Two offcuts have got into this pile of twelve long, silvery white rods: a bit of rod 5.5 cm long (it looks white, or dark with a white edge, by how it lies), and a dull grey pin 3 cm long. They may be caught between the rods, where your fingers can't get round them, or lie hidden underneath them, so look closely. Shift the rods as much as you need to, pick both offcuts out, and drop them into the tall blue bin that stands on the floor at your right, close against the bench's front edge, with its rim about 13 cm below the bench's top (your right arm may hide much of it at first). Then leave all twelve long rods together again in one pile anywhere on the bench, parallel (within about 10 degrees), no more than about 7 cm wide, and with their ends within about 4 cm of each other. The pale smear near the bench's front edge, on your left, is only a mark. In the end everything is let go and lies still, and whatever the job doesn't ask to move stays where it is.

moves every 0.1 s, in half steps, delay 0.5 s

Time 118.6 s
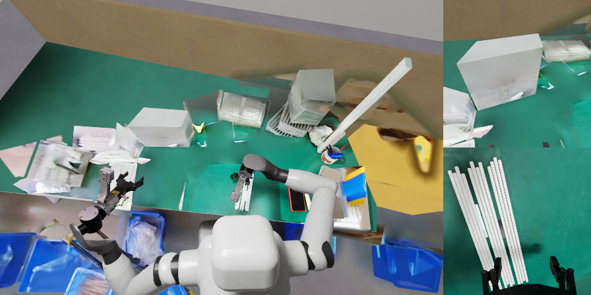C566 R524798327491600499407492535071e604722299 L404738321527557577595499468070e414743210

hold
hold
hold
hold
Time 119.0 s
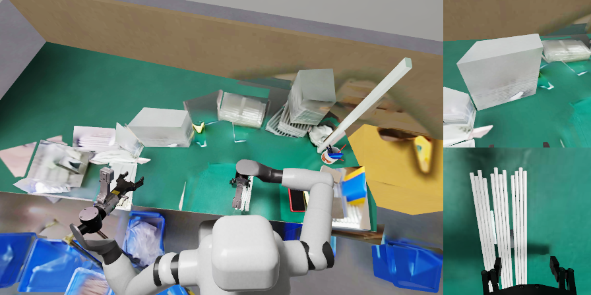C566 R525800322499600500402499521071e601718303 L404738321527557577595499468070e414743210

R502506498
R502512498
R504516496e496478510
R504516494500498498500e493470514
R506510502
R502512502
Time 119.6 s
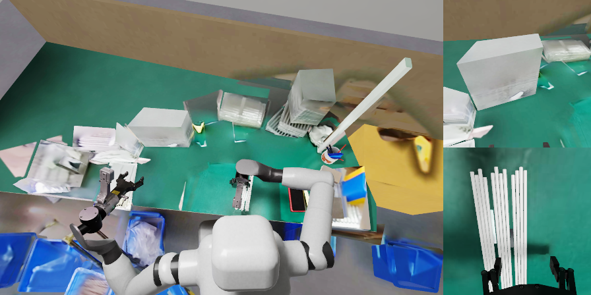C566 R525800322499600500402499521071e601716304 L404738321527557577595499468070e414743210

R500514500e491476512
R500516498e487470513
R504512504
R504514502
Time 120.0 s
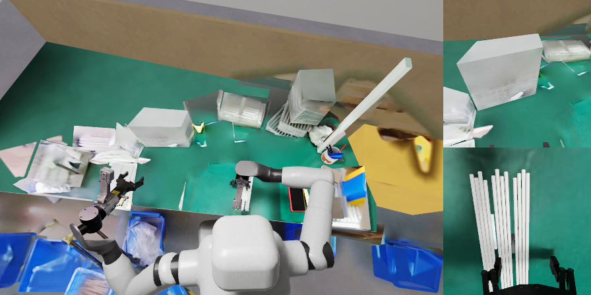C566 R525803322499600500402499521071e600714305 L404738321527557577595499468070e414743210

R500516500
R500516498e488480509
R500500500
R500500500
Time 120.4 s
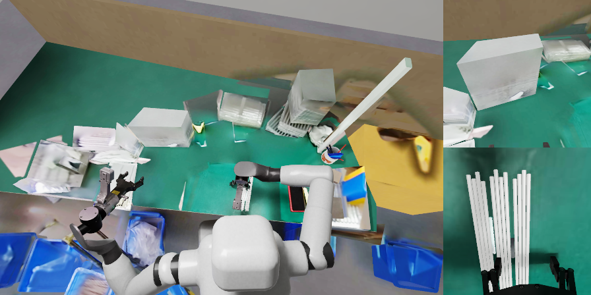C566 R525806322500600500402500520071e598710307 L404738321527557577595499468070e414743210

R500500498
hold
hold
R500490496502500506500
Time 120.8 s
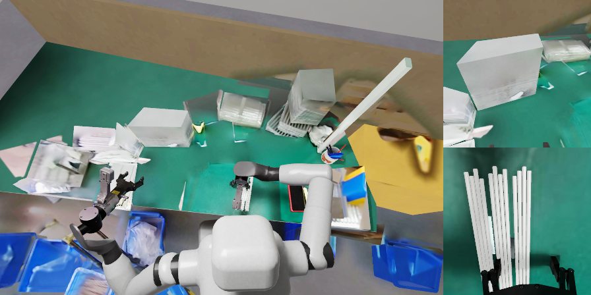C566 R525807322500600500402500521071e597708308 L404738321527557577595499468070e414743210

R498482492501500514500
R500474496505500526500
R502472500508500538500e584484462
R508476498508502546500
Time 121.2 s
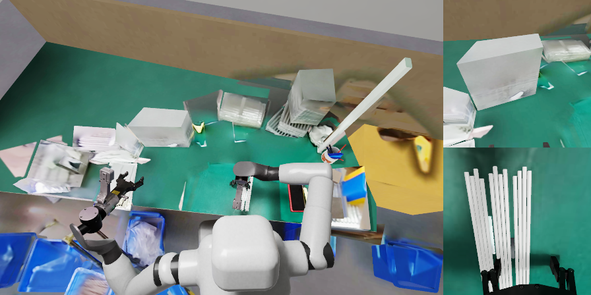C566 R525807322500600500402500520071e597707308 L404738321527557577595499468070e414743210

R514482497510502548500
R516490495508502540500
R517496489504500534500
R510500492501500518500
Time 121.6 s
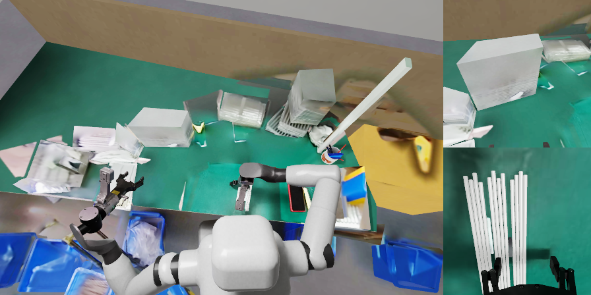C566 R524803321485599503403485520071e605706304 L404738321527557577595499468070e414743210

R510506494
hold
hold
hold
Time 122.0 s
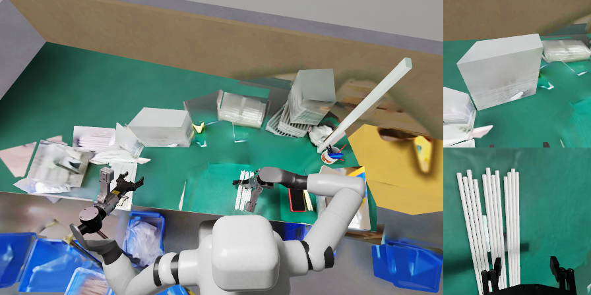C566 R525799322455588510413453518071e622704293 L404738321527557577595499468070e414743210

hold
hold
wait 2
R502504498
R504508498
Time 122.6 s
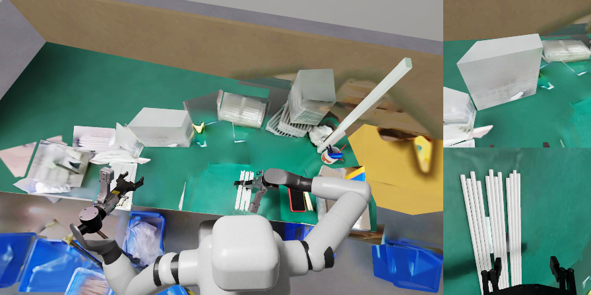C566 R526799321451586510416449518071e625705290 L404738321527557577595499468070e414743210

R504510498
R504510500
R504508500
R502506498
R504508498498500494500
R506508498499500488500
R506510500497500480500
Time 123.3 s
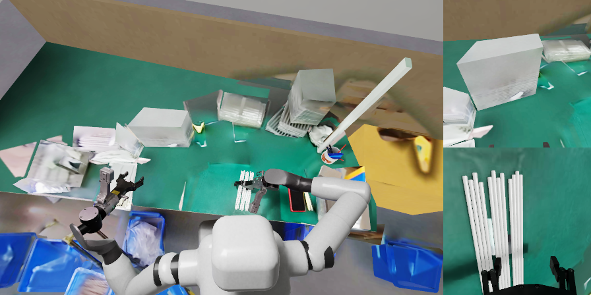C566 R526800321450586510416449518071e625705290 L404738321527557577595499468070e414743210

R510512498495500474500
R510514500493500468500
R510514500494500466500
R508512502495498470500
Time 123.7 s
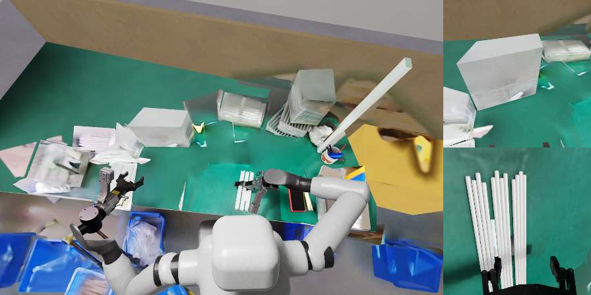C566 R527802321453588509414452518071e624705291 L404738321527557577595499468070e414743210

R508510502495498472500
R508508502497500478500
R504506502499500484500
R502502502500500490500
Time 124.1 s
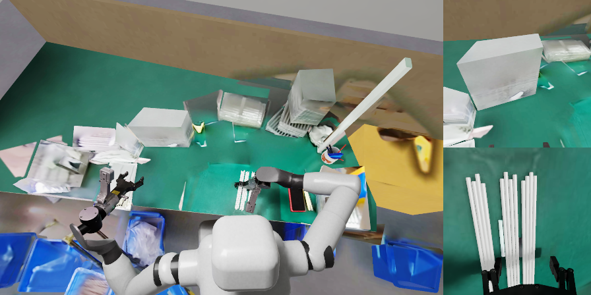C566 R529804320471595505407470520071e617705297 L404738321527557577595499468070e414743210

R502500504
R502500504
hold
hold
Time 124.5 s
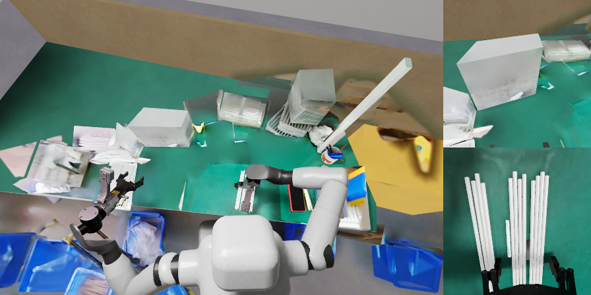C566 R530806320487599502403487520071e609705303 L404738321527557577595499468070e414743210

hold
R496502506498500492500
R490506508497500486500
R480504507499500488500
R476502507500500494500
R474500505e465486516
R476500503e467482515
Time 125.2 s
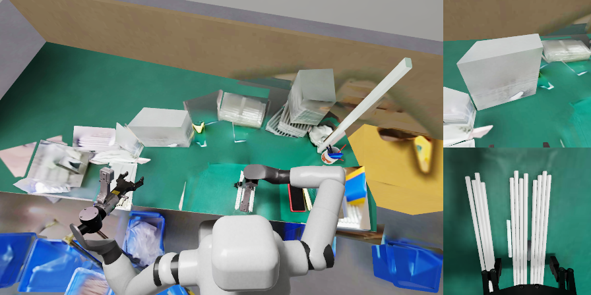C566 R531807320492600501402492520071e605705304 L404738321527557577595499468070e414743210

R480498507
R480500507
R484500503
R488498501
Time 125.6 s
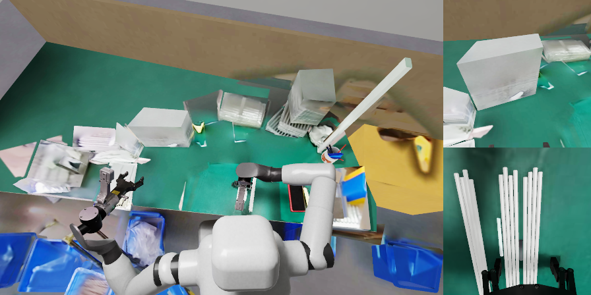C566 R527808321499600500402499521071e598706308 L404738321527557577595499468070e414743210

R494492498e492480506
R500486498e496474506
R519476489500498500475
R531474475500500500475
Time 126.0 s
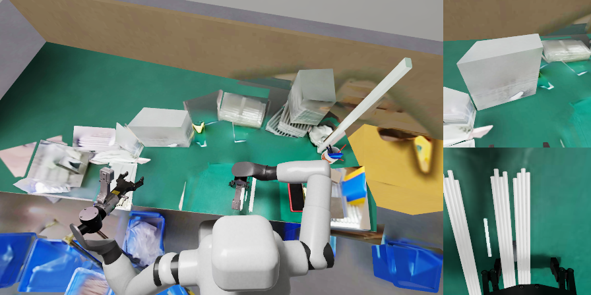C566 R524808322500600501402500520071e593704310 L404738321527557577595499468070e414743210

R542480458500500500465
R542488448500500500478
R538500450498500500472
R534508455500500500482e524488491
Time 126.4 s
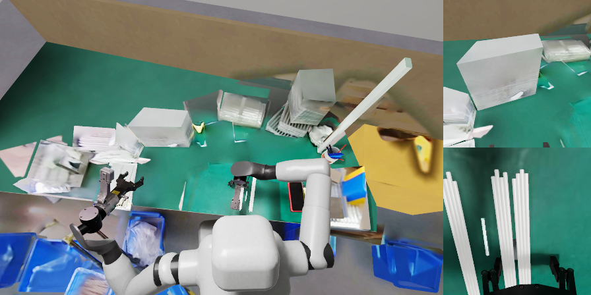C566 R523806322499600500402499520067e593701310 L404738321527557577595499468070e414743210

R519506475500500500489e510488496
R508500490
hold
hold
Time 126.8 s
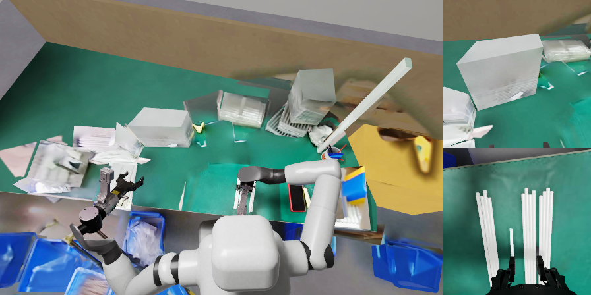C566 R531803314499600500402499520028e600698308 L404738321527557577595499468070e414743210

hold
R500510500
R500520498500498500500
R502522496
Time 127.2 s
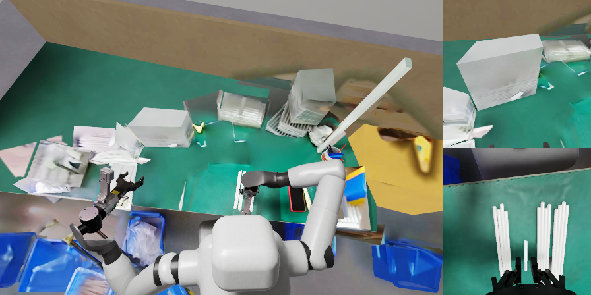C566 R534804309499600500402499520014e603696307 L404738321527557577595499468070e414743210

R500518496
R500512498
R500510498
R500508498
R500506498
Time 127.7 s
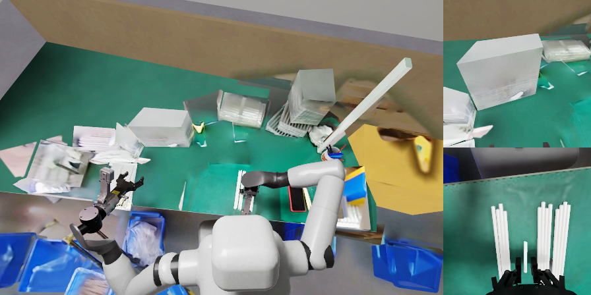C566 R534806310499600500402499520014e603697307 L404738321527557577595499468070e414743210

R500506498500498500486
R500506498500498500486
R500504498500500500493
hold
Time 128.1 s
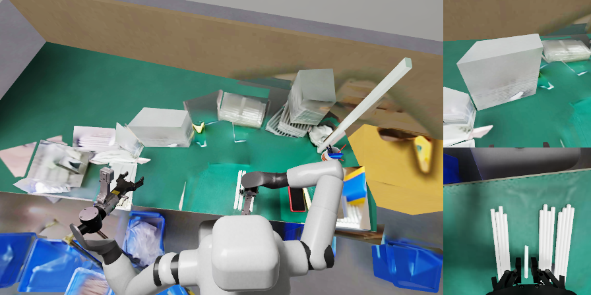C566 R534808309499600500402499520014e602698307 L404738321527557577595499468070e414743210

R500494498
R500486498
R500470500
R498460502
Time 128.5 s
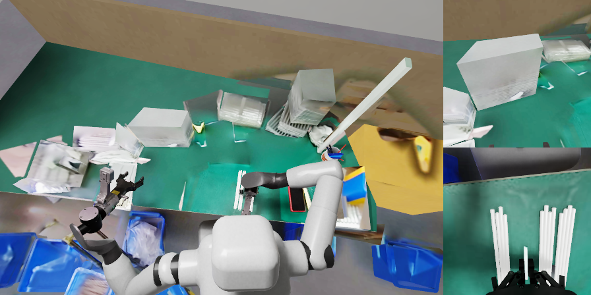C566 R534808310499600500402499519005e602698307 L404738321527557577595499468070e414743210

R498472504
R498490504
hold
hold
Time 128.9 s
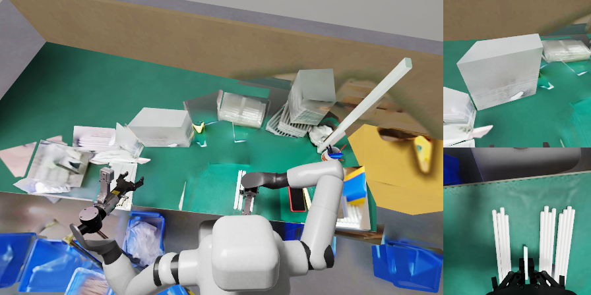C566 R534806309499600500402499519005e602698307 L404738321527557577595499468070e414743210

hold
R510496496494504502496
R522492493490510506496
R534486494488516509496
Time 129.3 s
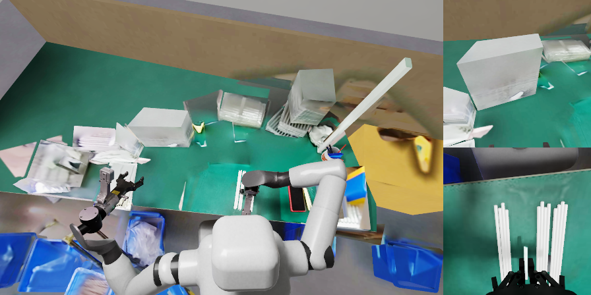C566 R534802309499600500402499519005e604695306 L404738321527557577595499468070e414743210

R539484490485518511496
R544480490483520513496
R550476490483522515496
R560470491483526519496
R567468489483526521496
R577464485485528519496
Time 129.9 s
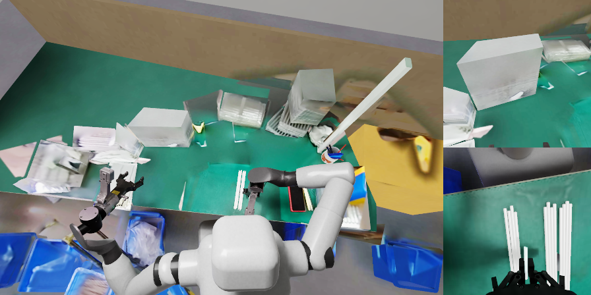C566 R539801307494600493404497527005e611694302 L404738321527557577595499468070e414743210

R583462484487528519496
R591458478491526518496
R597458474493526516496
R602456465495522512496
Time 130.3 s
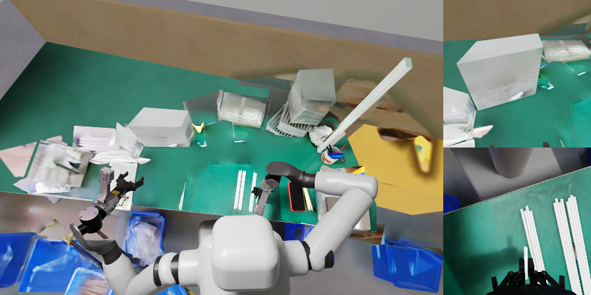C566 R549795304480596482410489542005e626693289 L404738321527557577595499468070e414743210

R606454457496518510496
R605456441496508504496
R605460429494502496496
R602468407488490489496e488470403
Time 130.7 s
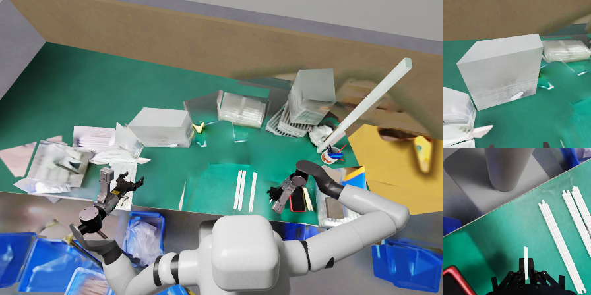C566 R566787300464591478420483558005e640692265 L404738321527557577595499468070e414743210

R605478391485480483496e487418439
R612498367475468473496
R623512351467456467496
R612522367467454469496
